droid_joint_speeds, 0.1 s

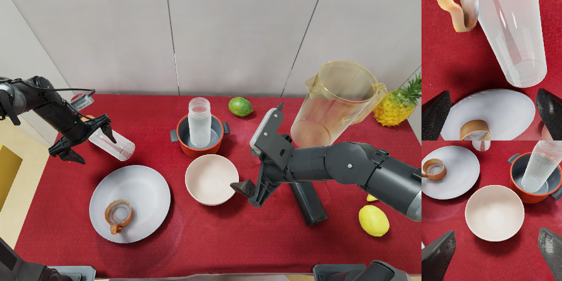R joints 33 70 -41 31 33 -50, 228 -91 215, 32 56 -76, 86 -50 0, 90. L joints 10 112 -70 -18 57 -14, 343 301 94, -3 -24 -97, 55 -81 18, 93. Camera -2 -1 702, 53 -2 -85, -1 -100 2

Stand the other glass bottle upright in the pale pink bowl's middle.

[0.00, 0.00, 0.00, 0.00, 0.00, 0.00, 0.10, 0.22, 0.33, -0.53, -0.17, 0.21, -0.25, 0.06]
